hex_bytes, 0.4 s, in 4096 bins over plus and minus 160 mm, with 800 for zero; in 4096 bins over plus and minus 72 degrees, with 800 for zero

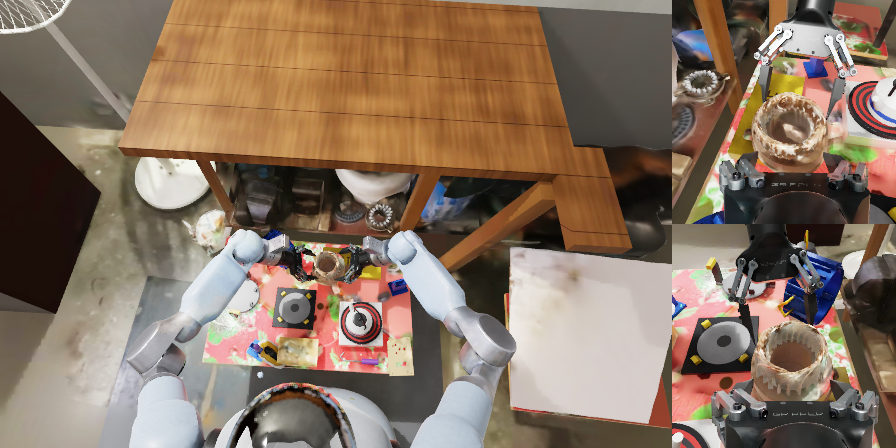R 29 1258 464, -65 75 7, 12 1 99, 93. L -40 1258 463, 66 75 7, 12 -1 -99, 82. Camera 1362, 2 89 45, 100 -2 0

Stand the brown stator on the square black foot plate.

9A950798C8567F77AE6BD5EBAA661B84C7F97A76B2
